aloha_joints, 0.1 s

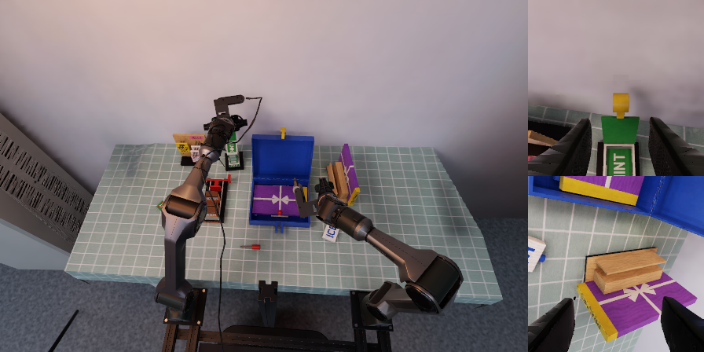R joints 43 81 -57 -36 54 -40, 295 -152 191, 55 -14 -82, 82 25 51, 58. L joints -16 122 -116 20 47 -34, 572 186 233, 71 8 -70, 14 -99 2, 37. Camera -126 20 1053, 50 3 -86, 2 -100 -2
[-0.277, 2.138, -2.032, 0.355, 0.812, -0.596, 0.37, 0.756, 1.418, -0.987, -0.634, 0.945, -0.706, 0.58]

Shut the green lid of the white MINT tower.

[-0.275, 2.153, -2.046, 0.353, 0.811, -0.589, 0.37, 0.750, 1.411, -0.980, -0.631, 0.941, -0.694, 0.59]
